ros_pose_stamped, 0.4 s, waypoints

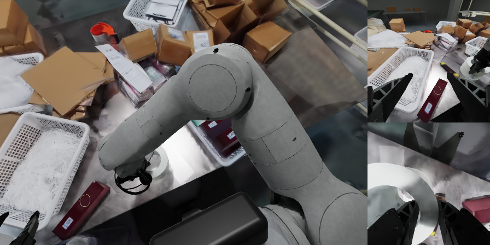R 272 111 95, -2 2 -100, -35 94 3, 27. L 256 407 283, 76 -31 -57, -37 -93 1, 82. Camera 117 6 808, 36 -16 -92, -41 -91 0
right_pose: {position: {x: 0.2719, y: 0.1114, z: 0.0948}, orientation: {x: 0.179, y: -0.984, z: -0.011, w: 0.009}}
right_gripper: {position: 0.0273}
left_pose: {position: {x: 0.2556, y: 0.4067, z: 0.2829}, orientation: {x: 0.871, y: -0.166, z: 0.454, w: 0.092}}
left_gripper: {position: 0.0822}

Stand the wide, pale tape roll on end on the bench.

right_pose: {position: {x: 0.2717, y: 0.1102, z: 0.0822}, orientation: {x: 0.179, y: -0.984, z: -0.009, w: 0.010}}
right_gripper: {position: 0.0000}
